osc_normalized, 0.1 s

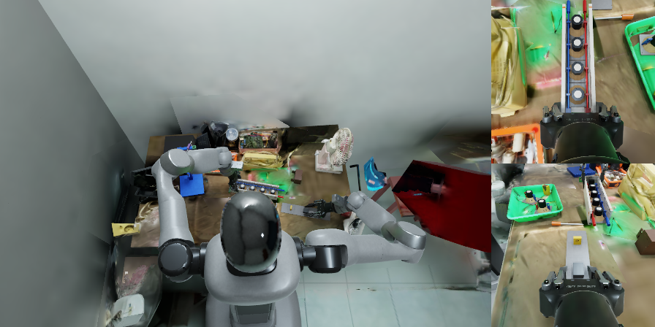R 338 -311 18, 18 69 -70, 97 -26 0, 42. L 503 32 26, -7 -25 -97, -97 26 0, 65. Camera -193 9 1502, 49 -1 -87, -6 -100 -2

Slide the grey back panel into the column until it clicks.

[0.000, 0.000, 0.000, 0.000, 0.000, 0.000, 1.00, 0.000, 0.000, 0.000, 0.000, 0.000, 0.000, 0.53]
